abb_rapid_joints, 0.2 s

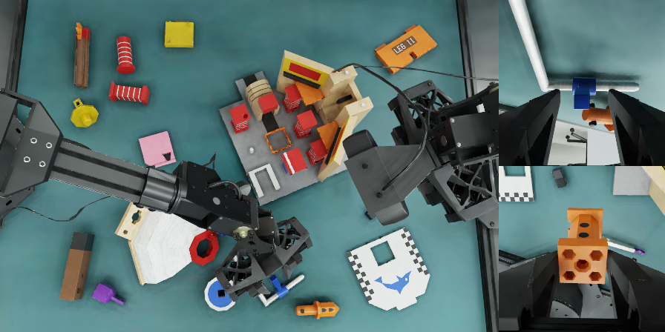R joints 10 -18 16 -2 90 -15, -42 -210 246, 0 0 -100, 92 40 0, 33. L joints -12 32 -3 -28 42 -119, -190 -49 37, -41 -27 -87, 57 -82 -2, 35. Camera -158 14 784, 21 -3 -98, 0 -100 3
T_ROB_R: MoveAbsJ [10.0,-18.0,16.3,-1.6,90.1,-15.2], vmax, fine, tool0;
T_ROB_R: g_MoveTo 33.4;
T_ROB_L: MoveAbsJ [-11.8,32.3,-2.9,-28.3,41.7,-119.3], vmax, fine, tool0;
T_ROB_L: g_MoveTo 34.9;

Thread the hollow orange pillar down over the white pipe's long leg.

T_ROB_R: MoveAbsJ [10.0,-17.9,16.3,-1.6,90.1,-15.2], vmax, fine, tool0;
T_ROB_R: g_MoveTo 0.0;
T_ROB_L: MoveAbsJ [-12.8,32.3,-3.7,-29.1,41.2,-119.5], vmax, fine, tool0;
T_ROB_L: g_MoveTo 33.5;
